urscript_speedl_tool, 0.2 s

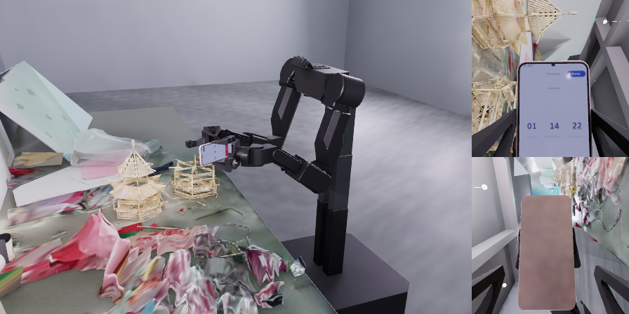R -82 581 1693, 20 -4 -98, 4 100 -4, 99. L -80 573 1618, -96 4 28, -3 -100 5, 79. Camera 791, 0 34 94, 100 0 0

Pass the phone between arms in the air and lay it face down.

speedl(in_tool([0.001, -0.003, 0.002, 0.00, 0.00, 0.00]), a=5) # right
rq_move(2) # right
speedl(in_tool([0.002, -0.001, 0.000, 0.00, 0.00, 0.00]), a=5) # left
rq_move(92) # left
